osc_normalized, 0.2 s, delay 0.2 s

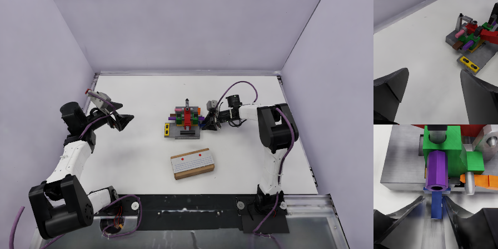R 381 -84 24, -2 93 -36, 100 1 -1, 23. L 343 261 207, 70 -70 -14, -71 -71 0, 80. Camera -109 13 853, 51 -1 -86, -1 -100 1

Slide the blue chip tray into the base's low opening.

[-0.005, 0.028, 0.001, 0.000, 0.000, 0.000, 0.50, 0.000, 0.000, 0.000, 0.000, 0.000, 0.000, -0.78]
